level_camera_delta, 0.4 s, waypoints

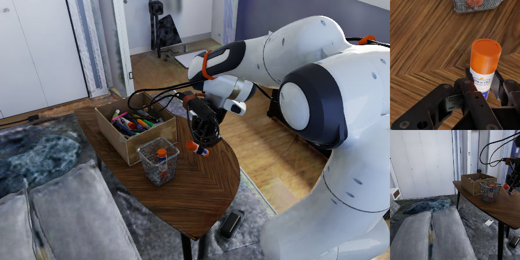R 14 680 764, -35 92 -20, -52 -1 85, 26. Camera 739, 0 62 78, 100 -1 0

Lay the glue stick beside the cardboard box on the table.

R517506395531485454474
